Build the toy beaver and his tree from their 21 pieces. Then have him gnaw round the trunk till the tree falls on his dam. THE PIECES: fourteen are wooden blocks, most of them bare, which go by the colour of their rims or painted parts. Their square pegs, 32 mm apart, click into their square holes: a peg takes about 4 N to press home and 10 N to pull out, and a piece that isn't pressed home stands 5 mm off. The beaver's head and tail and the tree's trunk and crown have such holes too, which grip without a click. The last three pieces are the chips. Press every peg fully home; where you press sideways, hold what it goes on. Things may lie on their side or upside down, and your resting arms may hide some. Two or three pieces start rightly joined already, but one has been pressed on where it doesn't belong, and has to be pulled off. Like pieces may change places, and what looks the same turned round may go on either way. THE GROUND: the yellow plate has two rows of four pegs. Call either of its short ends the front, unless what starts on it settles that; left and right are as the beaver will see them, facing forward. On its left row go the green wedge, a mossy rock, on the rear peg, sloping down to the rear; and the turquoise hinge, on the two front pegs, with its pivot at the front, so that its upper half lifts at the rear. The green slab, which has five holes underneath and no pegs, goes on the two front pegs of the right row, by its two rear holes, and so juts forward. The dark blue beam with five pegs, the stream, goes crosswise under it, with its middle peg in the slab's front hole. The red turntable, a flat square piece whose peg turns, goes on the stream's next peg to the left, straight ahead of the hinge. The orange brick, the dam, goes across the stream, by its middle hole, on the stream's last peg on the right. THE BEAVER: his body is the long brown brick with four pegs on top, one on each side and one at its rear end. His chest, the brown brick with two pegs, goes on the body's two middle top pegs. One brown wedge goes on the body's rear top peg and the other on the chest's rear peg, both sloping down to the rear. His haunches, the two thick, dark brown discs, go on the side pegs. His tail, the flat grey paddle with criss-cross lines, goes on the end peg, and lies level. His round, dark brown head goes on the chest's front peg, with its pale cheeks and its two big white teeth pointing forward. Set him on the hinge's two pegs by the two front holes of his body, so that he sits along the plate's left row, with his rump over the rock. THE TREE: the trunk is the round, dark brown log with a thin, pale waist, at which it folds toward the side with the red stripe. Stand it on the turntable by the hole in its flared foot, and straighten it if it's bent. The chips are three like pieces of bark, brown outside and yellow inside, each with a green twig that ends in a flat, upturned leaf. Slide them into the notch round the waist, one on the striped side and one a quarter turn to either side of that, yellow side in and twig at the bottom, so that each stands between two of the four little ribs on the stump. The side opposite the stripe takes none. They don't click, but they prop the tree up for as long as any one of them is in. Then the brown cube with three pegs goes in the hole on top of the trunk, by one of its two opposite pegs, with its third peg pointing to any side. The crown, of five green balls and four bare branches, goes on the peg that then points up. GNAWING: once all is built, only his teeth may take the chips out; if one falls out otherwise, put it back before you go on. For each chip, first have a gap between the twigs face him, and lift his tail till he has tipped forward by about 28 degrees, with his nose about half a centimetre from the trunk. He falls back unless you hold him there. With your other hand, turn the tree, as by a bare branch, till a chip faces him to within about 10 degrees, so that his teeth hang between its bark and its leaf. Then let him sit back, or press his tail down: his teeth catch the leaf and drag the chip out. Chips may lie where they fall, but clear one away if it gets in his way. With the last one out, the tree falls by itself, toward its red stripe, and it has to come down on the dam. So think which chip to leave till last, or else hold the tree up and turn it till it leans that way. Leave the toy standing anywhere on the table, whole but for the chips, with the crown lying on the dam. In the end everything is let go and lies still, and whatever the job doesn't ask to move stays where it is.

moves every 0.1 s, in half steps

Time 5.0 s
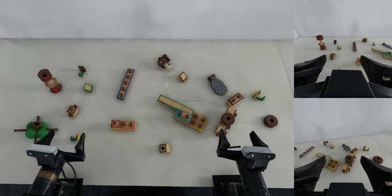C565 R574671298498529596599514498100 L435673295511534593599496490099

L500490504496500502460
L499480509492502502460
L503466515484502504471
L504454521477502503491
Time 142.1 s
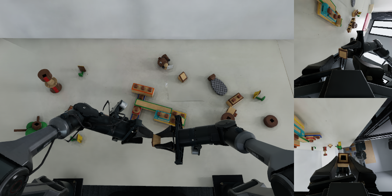C565 R508680290411546498494484401031 L500674292584553486554417509055

hold
hold
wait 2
L511506497
L521512496499500502500
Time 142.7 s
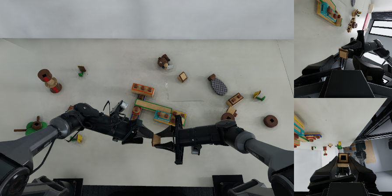C565 R508679291411546498494484401031 L501674292584553486554417510055

L529518494
L534522497
L533520498
L531516499
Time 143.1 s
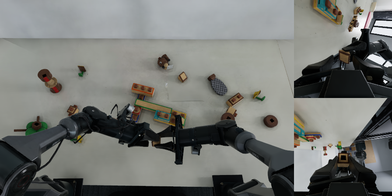C565 R508679291411546498494484401031 L506678290583553485555417511055

L525512501
L521508503
L513502505
L509498505
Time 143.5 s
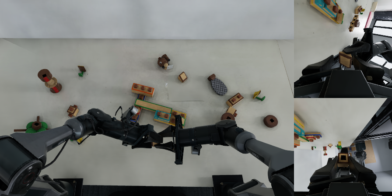C565 R508679291411546498494484401031 L509680290583554485555417511055

L506496506
L503494506
L503494506
L503496506
L503496506
L504496505
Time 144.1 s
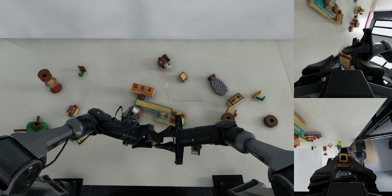C565 R508679291411546498494484401031 L509680290583554486555417510055

L502496504
hold
hold
L500500500500500500460
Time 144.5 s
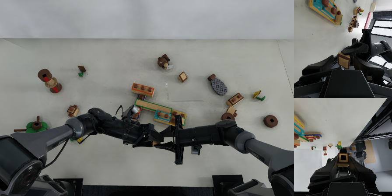C565 R508679291411546498494484401031 L509680291583553486555417510055

L501500498500500500460
L501500498500500500460
L501500498500500500470
L501500498500500500470
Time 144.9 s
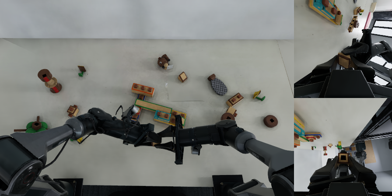C565 R508679291411546498494484401031 L509680291583554486555417510031

L501500498500500500470
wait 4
R500500500500500500515
R500500500500500500515
R500500500500500500512
L496500502
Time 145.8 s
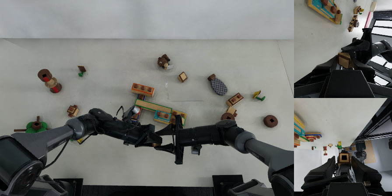C565 R508679291411546498494484401044 L510680290583554486555417510031

L496500502
L496500502
R513492501
R527482502
R556480495508494493500
R577484487515488486500
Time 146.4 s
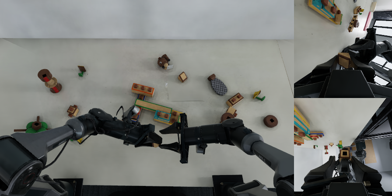C565 R513676291412547500494487401044 L510680290583554486555417510031

R578500473539466469500
R570518462556446454500
R564524470571434449500 L501504491508510502490
R564526481577430447500 L500508484514520504490
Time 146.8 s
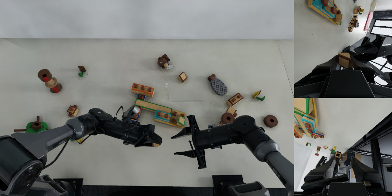C565 R524677286425566493522515404044 L509680290583554485556417508031

R562520501583430448500 L498516471528540507490
R563512515585430449500 L499522462541556510490
R559498534588430451500 L495530453551574511490
R556486544590430452500 L490536448558586512490
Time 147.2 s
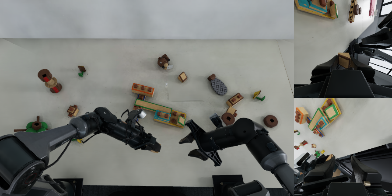C565 R533678286446584501564541435044 L508684284573563475557423472031

R549470556591430453500 L482542455562596513490
R544456564593432454500 L478544462563598511490
R536440569590434455500 L471544474563600511490
R529428570588436459500 L470544485561602510490
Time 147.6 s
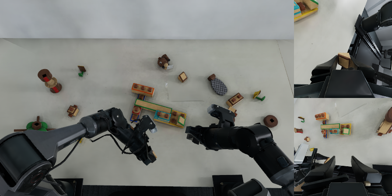C565 R540671293463589525590541486044 L504691279552578465531445423031

R520426562578446464500 L469542498559602511490
R512428555570454471500 L468540507558602512490
R506442545554466478500 L470538520556604511490
R502452536541476485500 L474534529555604513490
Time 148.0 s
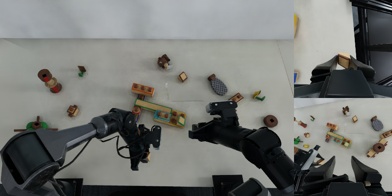C565 R543662299468584544595526520044 L499697280527591470482474405031

R498466527527486493500 L481532542555604513490
R495476520518492497500 L485530549554604515490
R495482516514494499500 L495528557551600516490
R495484516512496500500 L504528562549596515490
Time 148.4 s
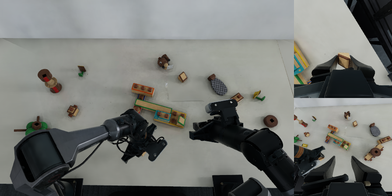C565 R543661300468582547594522525044 L495702287506599487432494427031

R495486516511498502500 L510546552536572509490
R495486516511498502500 L515566538525550505490
R496488511509498501500 L515564522513526501490
R498492508505498499500 L512556511507512500490
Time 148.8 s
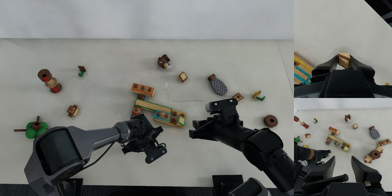C565 R543659302468580550594521526044 L496710293501600498415500447031

R498496503 L505536503504504500490
L502520501
L501510498
L501508498
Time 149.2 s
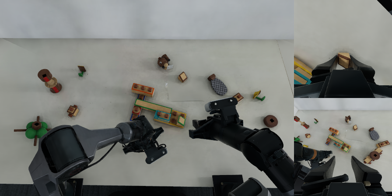C565 R542659302468580551594520527044 L497713294501600499414500448031

L499508497
L499508497
L499506497
L501504498
hold
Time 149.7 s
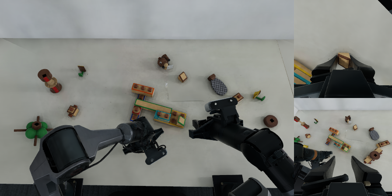C565 R542659302468580551594521527044 L497714293500600500414500449031

hold
hold
hold
L500500500500500500515
L500500500500502500515
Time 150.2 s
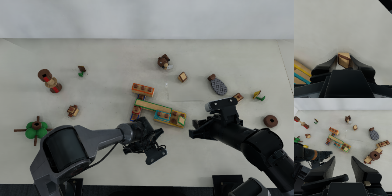C565 R542659302468580551594521527044 L497714293500600500414500449038

L500500500500500500513
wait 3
L500480500
L500460500
L502428517501486498500
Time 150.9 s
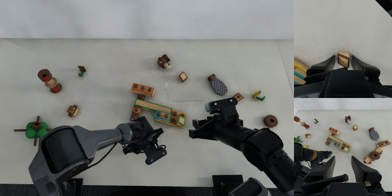C565 R542659302468580551594521527044 L496712293500600500414500448045

L505398535502472497500
L512400576503436495500
L514414605504408493500
L506434621502388492500
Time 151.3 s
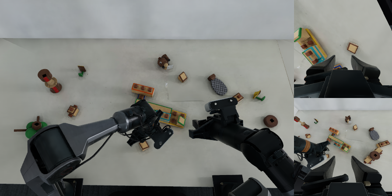C565 R542659302468580551594521527044 L499698305503600503438504422045

L498452624500382493500
L486468621497382494500
L480476620497382494500
L469486614496386495500
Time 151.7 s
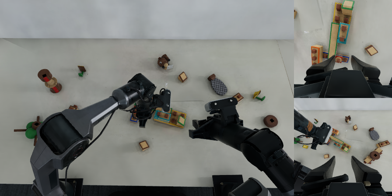C565 R542659302468580551594521527044 L498694325504600505499505400045

L462494605493390496500
L459516576490410501500
L458534549488430505500
L473540523491458504500
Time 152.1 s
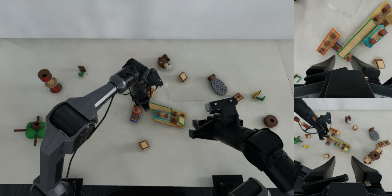C565 R542659302468580551594521527044 L491699337500600502546501411045

L488538509495480501500
L499518506499492497500
L500504504
L501498505
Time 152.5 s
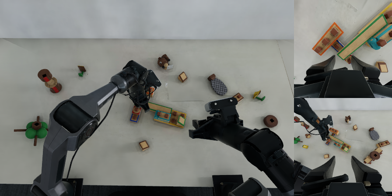C565 R542659302468580551594521527044 L490702337498600499550500413045

L502496504
L502494504
L502494504
L502496504
L501496503
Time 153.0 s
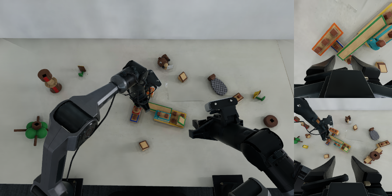C565 R542659302468580551594521527044 L490702337499600499550500414045

L501496503
L501496503
L502496501
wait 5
L502500501502500501460
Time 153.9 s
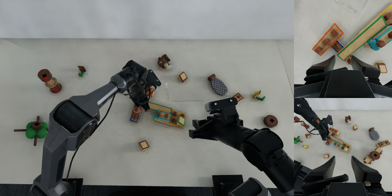C565 R542659302468580551594521527044 L490702337499600499551500414037

L503500499500500500460
L502504501500500500470
L502506501500502500491
L502512501
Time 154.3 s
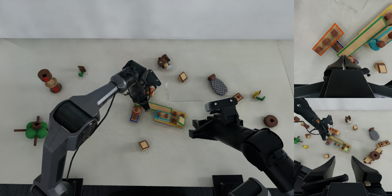C565 R542659302468580551594521527044 L490702337499600499551500414000

L502516501
L500520500
L498526496
L494532490495502504500
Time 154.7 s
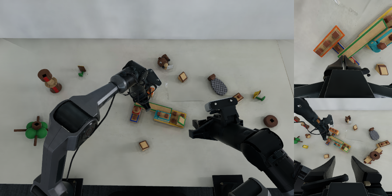C565 R542659302468580551594521527044 L491703338501600501551501414000

L490536485493502505500
L488538484492502507500
L487538483492502507500
L488532489494500506500
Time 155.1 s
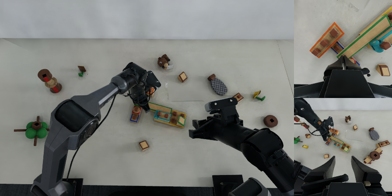C565 R542659302468580551594521527044 L490705337500600500551500414000

L487532490494500506500
L492530491495502504500
L496528491
L496528486495502504500
L496530484493502505500
L490530485493502505500
L487530486492502507500
L490524490494502506500
L495516493496502502500
L498510496499502502500
L499502502
L500494500
L498488499
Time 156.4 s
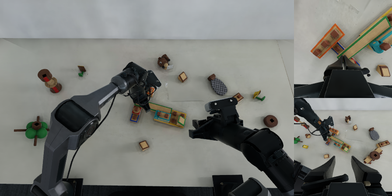C565 R542659302468580551594521527044 L491705338500600501551500414000

L497492498
L497496498
L498498496
L497498498
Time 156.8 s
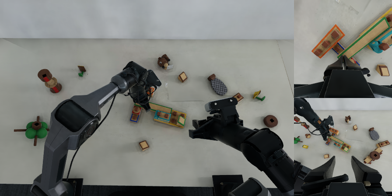C565 R542659302468580551594521527044 L491704338500600501551500414000

L497498498
L497498498
hold
hold
